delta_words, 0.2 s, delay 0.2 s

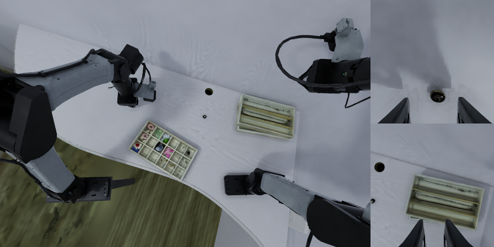R 338 355 233, 1 88 47, 100 -1 -1, 20. L -166 638 288, 2 100 2, 4 2 -100, 42. Camera 668, 7 95 29, 100 -7 0

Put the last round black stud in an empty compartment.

R right 0 close 1 L left 2 down 19 near 3 tipnear 1 tipleft 1 close 11
